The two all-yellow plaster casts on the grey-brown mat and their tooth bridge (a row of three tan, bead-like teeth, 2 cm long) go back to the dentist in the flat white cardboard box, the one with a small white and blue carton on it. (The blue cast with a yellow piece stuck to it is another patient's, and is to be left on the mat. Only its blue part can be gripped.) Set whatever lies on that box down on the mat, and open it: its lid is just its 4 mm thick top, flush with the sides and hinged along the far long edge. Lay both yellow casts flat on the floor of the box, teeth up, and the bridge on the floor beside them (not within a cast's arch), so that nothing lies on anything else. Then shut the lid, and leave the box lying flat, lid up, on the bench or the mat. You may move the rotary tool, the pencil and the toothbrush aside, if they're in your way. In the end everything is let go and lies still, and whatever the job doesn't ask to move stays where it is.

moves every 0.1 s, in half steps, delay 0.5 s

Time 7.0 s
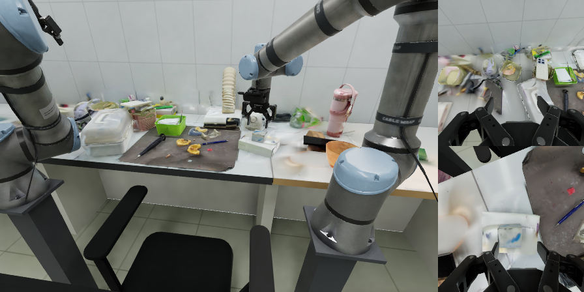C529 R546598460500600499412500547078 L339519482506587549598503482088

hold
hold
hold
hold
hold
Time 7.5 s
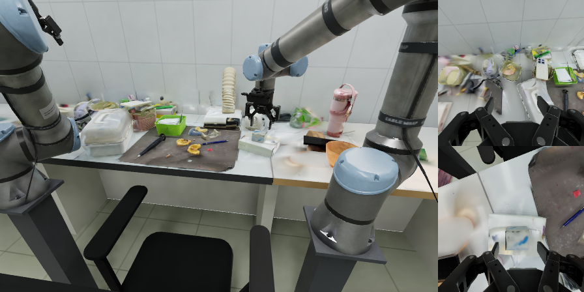C529 R548598458500600499412500547078 L339519482506587549598503482088

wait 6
R500506500
R500514500
R500522500
R502528498500498500500
R502530498
R502532498
R502532498
R502532500
R502532500
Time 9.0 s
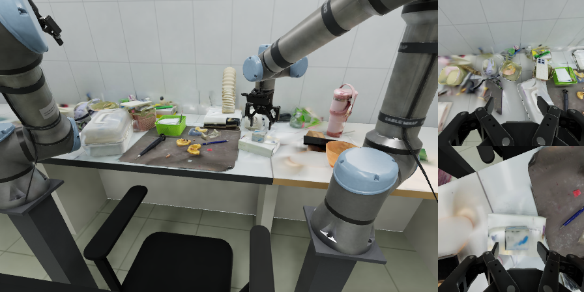C529 R548600458500600500412500547078 L339519482506587549598503482088

R502532500
R502532498
R502530498
R502524498
R502516498
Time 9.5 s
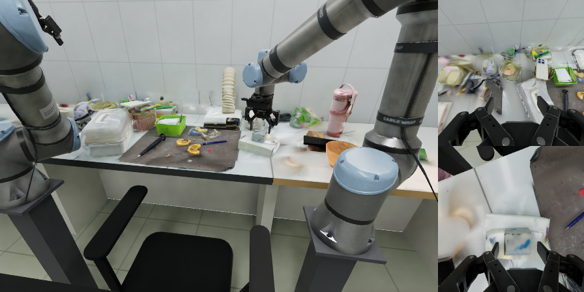C529 R548604458500600500411500546078 L339519482506587549598503482088

R502510498500500500460
R502504498500500500460
R500502498500500500460
hold
R500500500500500500460
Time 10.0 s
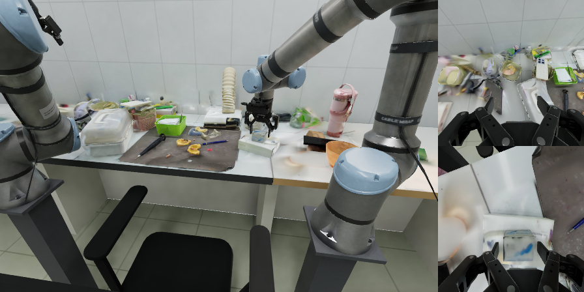C529 R548608458500600500411500546078 L339519482506587549598503482088

R500502500500500500460
R502502498500500500460
R500500500500500500460
hold
hold
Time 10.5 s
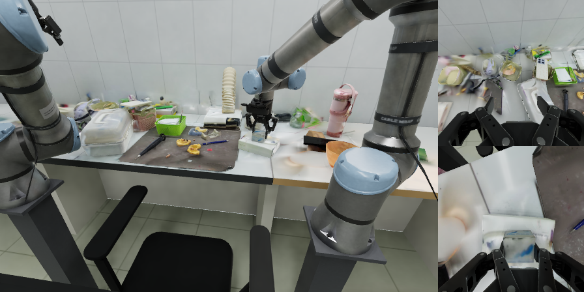C529 R548609458500600500411500546054 L339519482506587549598503482088

hold
R500484500
R500468500
R485446492
R468428487
R422438468
R381452452
R346470437
R324484427
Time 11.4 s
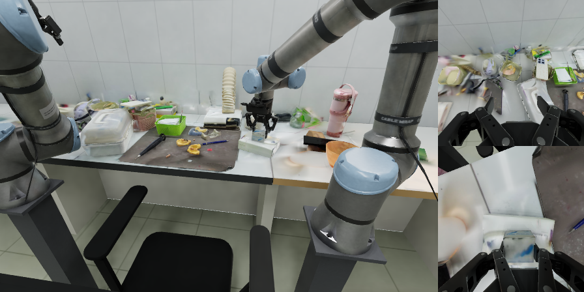C529 R548607458500600500411500546054 L339519482506587549598503482088

R316492424
R313500420
R339526430
R365550442
R409568460
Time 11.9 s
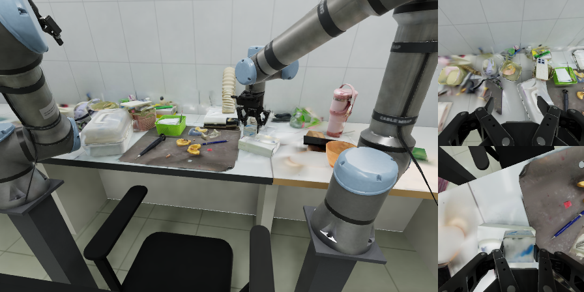C529 R532599452500600500411500546054 L339519482506587549598503482088

R443578475
R472576486
R487568492
R495560497
R498554498
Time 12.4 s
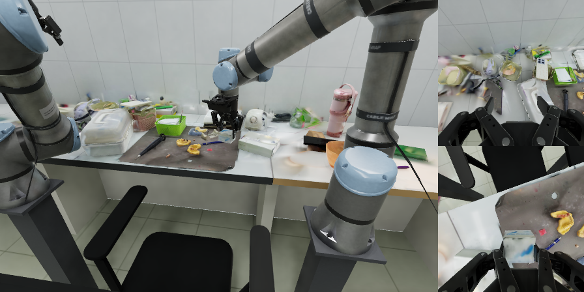C529 R508603442500600500411500546054 L339519482506587549598503482088

R500546498
R500542498
R502530498
R502520498
R502512500500500500520
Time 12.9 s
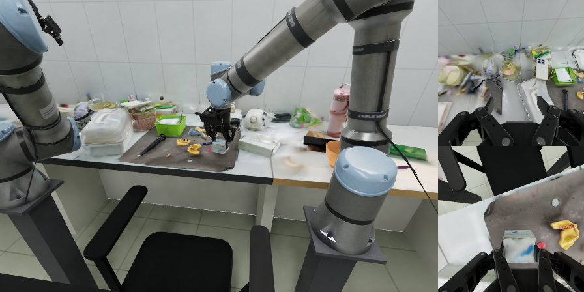C529 R504614440500600500411500546054 L339519482506587549598503482088

R502506500500500500520
R502502500500500500520
R502502500500500500520
R502500500500500500517
hold
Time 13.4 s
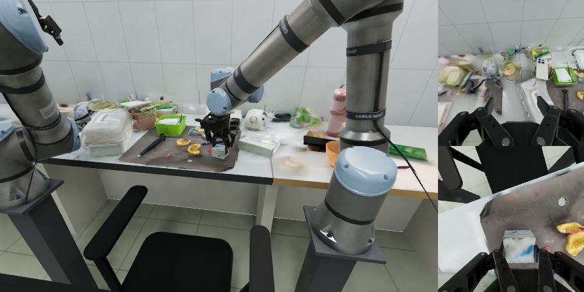C529 R504618440500600500411500546054 L339519482506587549598503482088

hold
hold
R502486500
R502470500
R500442500
